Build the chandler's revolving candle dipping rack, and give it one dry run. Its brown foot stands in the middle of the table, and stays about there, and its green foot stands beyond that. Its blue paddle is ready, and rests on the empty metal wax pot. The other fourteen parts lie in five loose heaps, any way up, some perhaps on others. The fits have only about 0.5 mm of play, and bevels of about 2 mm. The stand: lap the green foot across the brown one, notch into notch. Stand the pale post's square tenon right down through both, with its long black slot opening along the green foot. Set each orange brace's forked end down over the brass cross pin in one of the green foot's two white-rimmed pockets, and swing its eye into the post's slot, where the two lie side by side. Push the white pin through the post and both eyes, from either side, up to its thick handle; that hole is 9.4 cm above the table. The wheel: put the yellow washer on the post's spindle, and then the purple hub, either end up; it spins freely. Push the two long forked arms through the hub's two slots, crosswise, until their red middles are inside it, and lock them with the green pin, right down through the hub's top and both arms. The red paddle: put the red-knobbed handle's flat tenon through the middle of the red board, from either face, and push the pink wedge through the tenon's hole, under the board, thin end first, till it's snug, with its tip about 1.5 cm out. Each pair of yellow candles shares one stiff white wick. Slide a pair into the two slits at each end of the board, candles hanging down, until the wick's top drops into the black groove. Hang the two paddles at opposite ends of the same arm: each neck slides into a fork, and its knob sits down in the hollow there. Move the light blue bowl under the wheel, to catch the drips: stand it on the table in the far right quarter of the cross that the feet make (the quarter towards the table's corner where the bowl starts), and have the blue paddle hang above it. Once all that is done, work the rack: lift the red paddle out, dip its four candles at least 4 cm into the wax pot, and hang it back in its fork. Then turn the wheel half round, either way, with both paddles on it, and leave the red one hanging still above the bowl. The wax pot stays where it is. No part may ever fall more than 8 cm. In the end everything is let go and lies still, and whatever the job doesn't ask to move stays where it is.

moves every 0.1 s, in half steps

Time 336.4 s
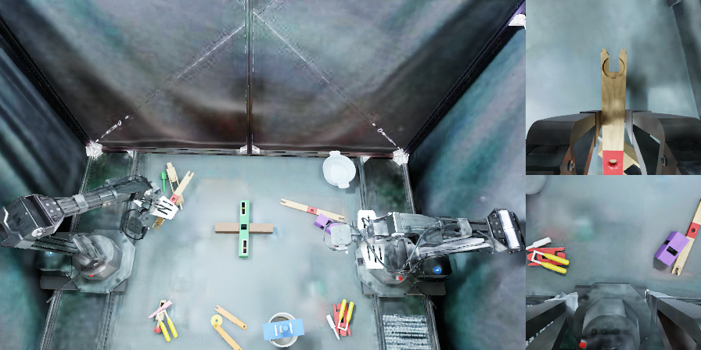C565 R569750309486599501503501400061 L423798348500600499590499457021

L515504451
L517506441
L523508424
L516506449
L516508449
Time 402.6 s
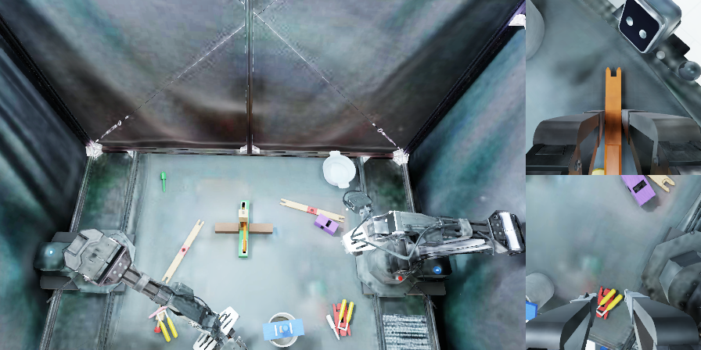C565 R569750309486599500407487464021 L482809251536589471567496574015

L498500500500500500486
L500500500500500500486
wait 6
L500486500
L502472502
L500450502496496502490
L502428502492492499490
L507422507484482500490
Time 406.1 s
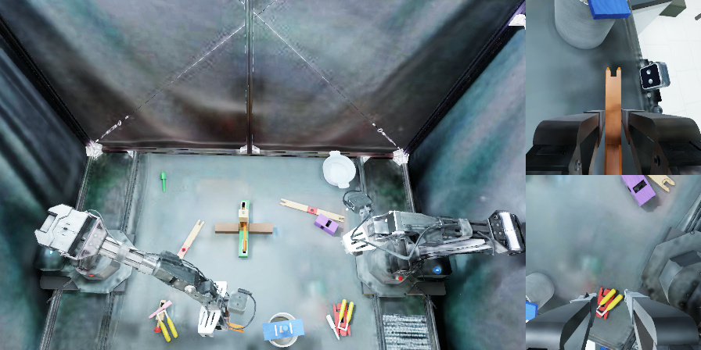C565 R569750309486599500407487464021 L481786261542580458515539591015

L496486536472462515490
L496488538474462515490
L496492540474462515490
L496492540474462515490
L495494544474462515490
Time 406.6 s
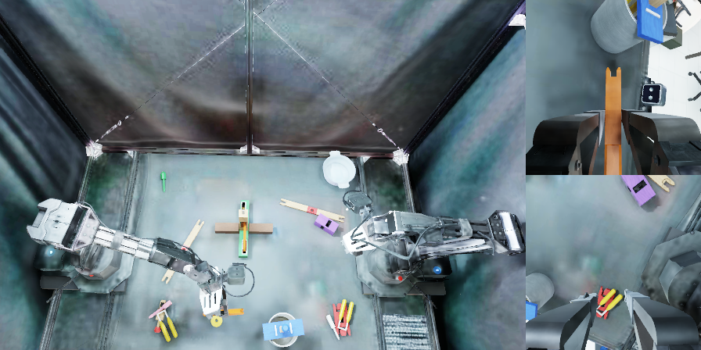C565 R569750309486599500407487464021 L480783270547576456485556581015

L495496544474462515490
L495496546474462513490
L495498544474462513490
L493498545472462515490
L495500546472462513490
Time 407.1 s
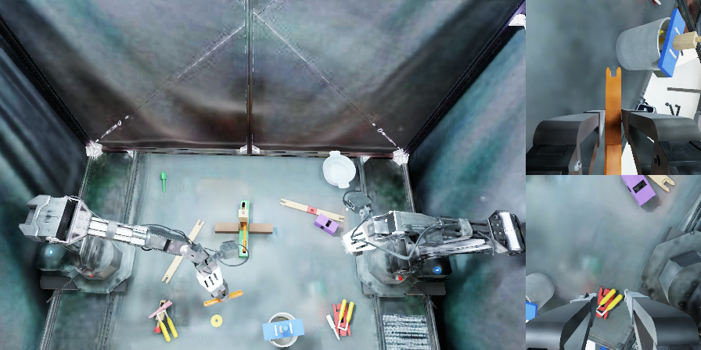C565 R569750309486599500407487464021 L480780280554572456458568560015

L497500548474462513490
L495502548472462513490
L495502548472462513490
L495502548472462513490
L495504548473462511490
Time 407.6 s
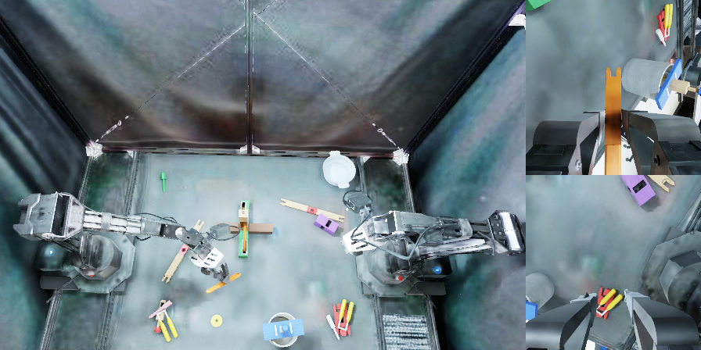C565 R569750309486599500407487464021 L479779291561568459439573530015

L495504548473462511490
L495504548471462511490
L495504548471462509490
L494506550471462509490
L497506548471462509490
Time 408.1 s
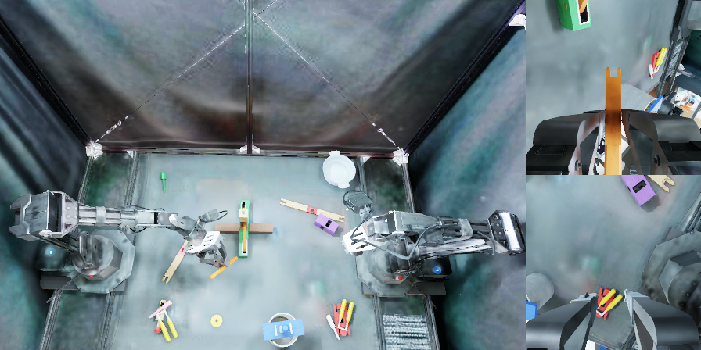C565 R569750309486599500407487464021 L478777303569563465432573496015

L497506548469462509490
L497508548469464509490
L494510550467462508490
L494510550467462506490
L496510550469464507490
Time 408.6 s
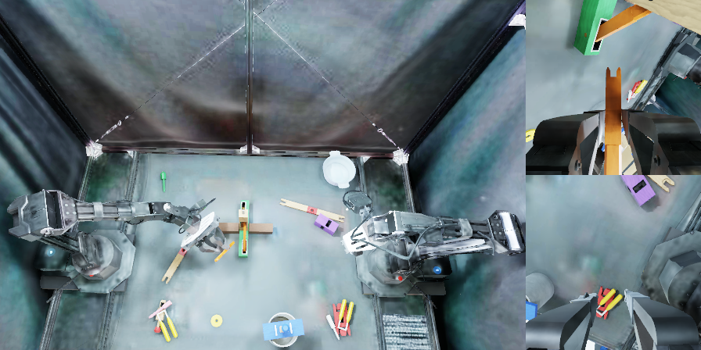C565 R569750309486599500407487464021 L478777314577558473436566461015

L496512550467464506490
L496512550467464504490
L498516550465462504490
L498522550465462506490
L498526552465464506490
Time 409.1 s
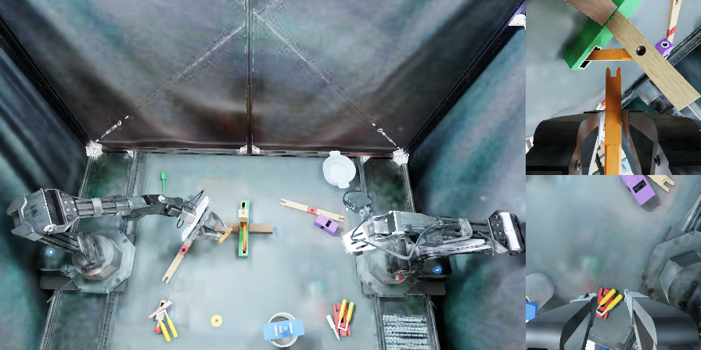C565 R569750309486599500407487464021 L478776327583553483451554431015

L498528552465464506490
L500528554463464504490
L500530554463464504490
L500534556463464504490
L500534556464464502490
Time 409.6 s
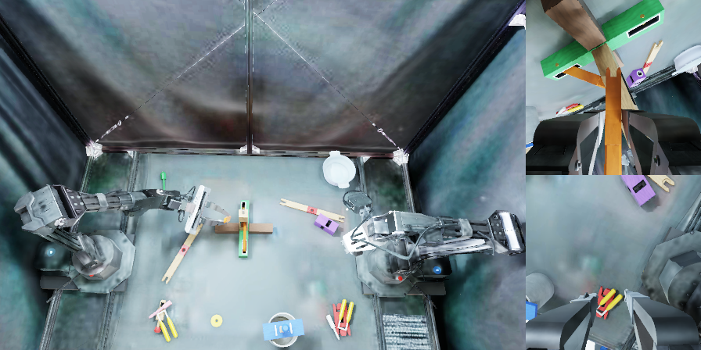C565 R569750309486599500407487464021 L478778340586551495474535410015

L502534557464464500490
L504532557466466500490
L504526539474478501490
L511526531480482500490
L517524528482486498490
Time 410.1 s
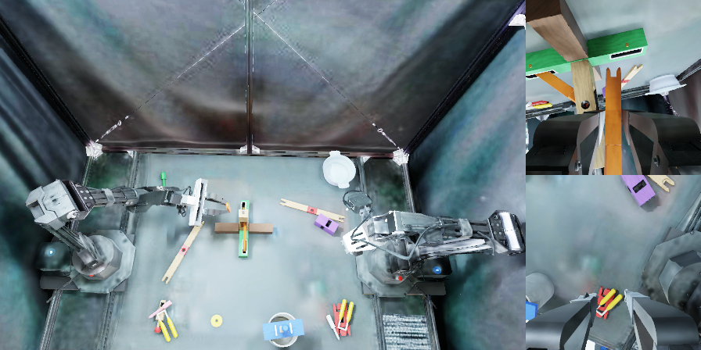C565 R569750309486599500407487464021 L478782350587550503493518402015

L519524526484486498490
L515522524486488498490
L516520516490494501490
L519518512492496501490
L519520508494498501490
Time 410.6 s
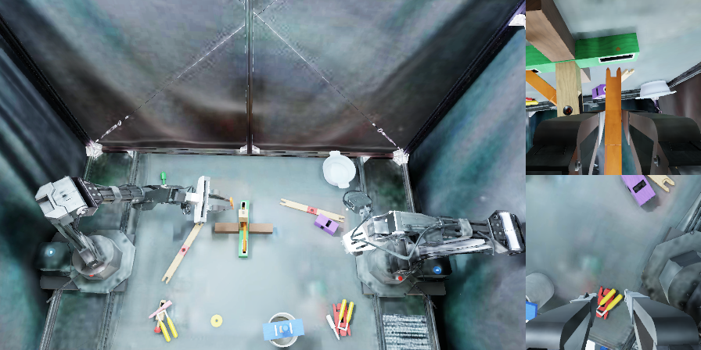C565 R569750309486599500407487464021 L481784354587549506500513401015

L519522506494498501490
L520522502
L518518500
L513516495
L511514493
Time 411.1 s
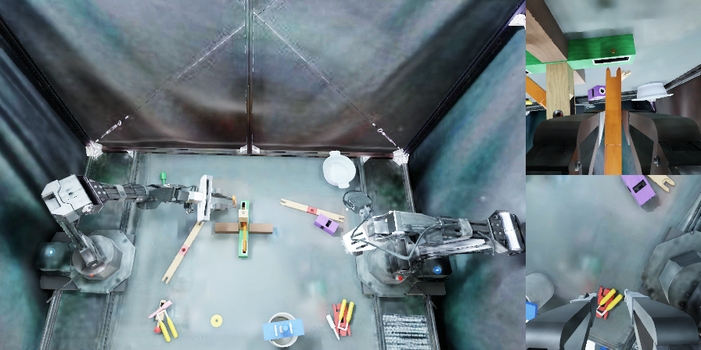C565 R569750309486599500407487464021 L482785356587549507501512401015

L509514493
L509514495
L509512495
L507508495
L504502496
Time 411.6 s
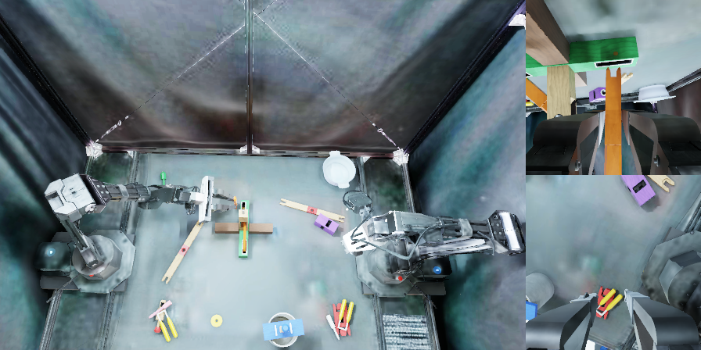C565 R569750309486599500407487464021 L483786355587550506501511401015

hold
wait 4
L510504501
L518508504
L520508504
L514504504
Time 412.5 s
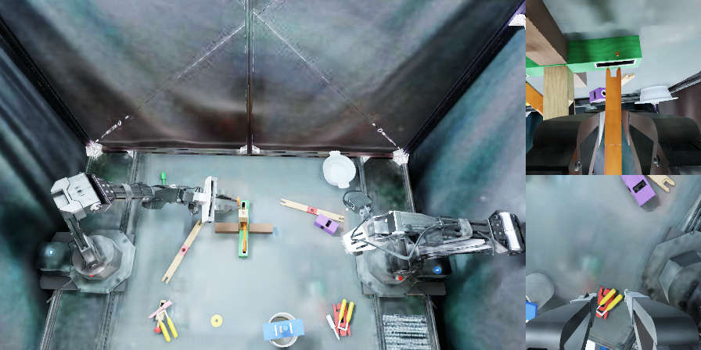C565 R569750309486599500407487464021 L486788355587549505500510400015

L511504505
L512506503
L514508504
L516506504
L512506503
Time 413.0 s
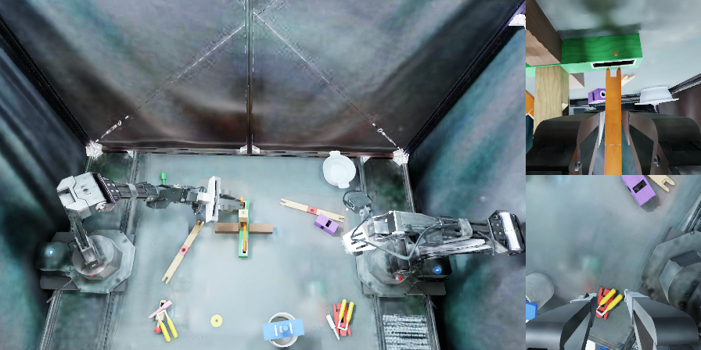C565 R569750309486599500407487464021 L489789356587549505500510400015

L506506501
hold
hold
hold
hold
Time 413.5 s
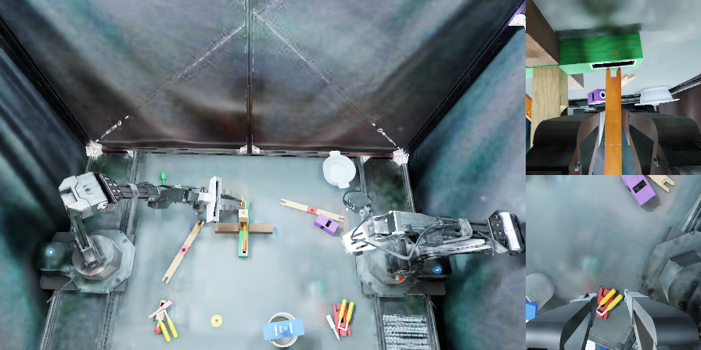C565 R569750309486599500407487464021 L489789356587550505500510400015

hold
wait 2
L498502504
L497506508
L497508510498500498490
L495510511
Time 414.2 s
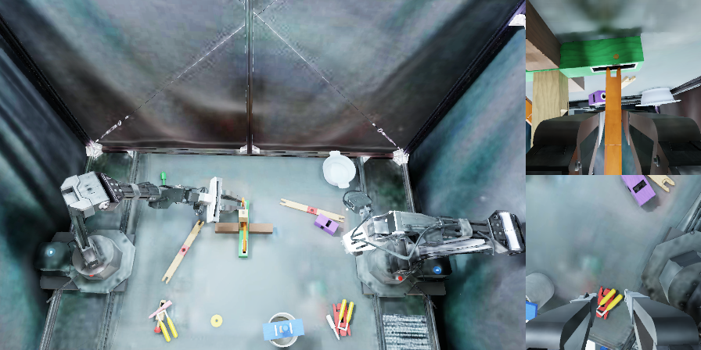C565 R569750309486599500407487464021 L490790356587549505500510400015

L495510511
L497514510
L497510508
L497508508
L495514509
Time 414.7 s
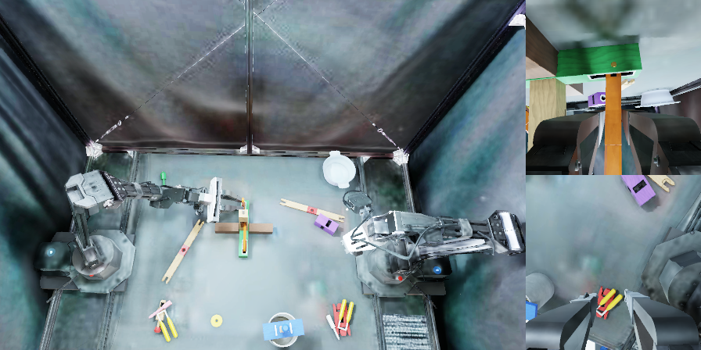C565 R569750309486599500407487464021 L489792357587549504499510401015

L495512508
L494508501504498502490
L494502495510498501490
L493500491512498501490
L491498489510498501490
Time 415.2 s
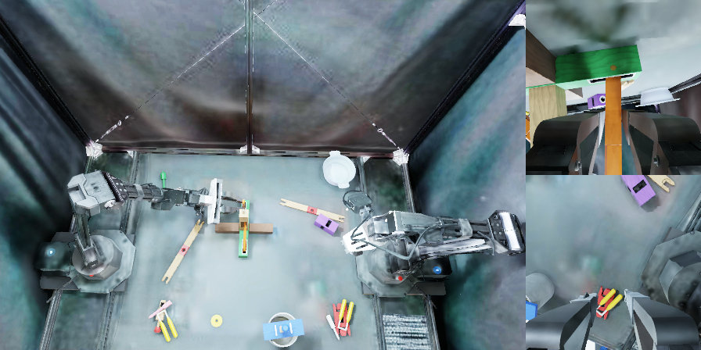C565 R569750309486599500407487464021 L490793356587548507500516401015

L491500487514498502490
L491500487520500500490
L491500487522498500490
L491498487522498500490
L491502489518498500490
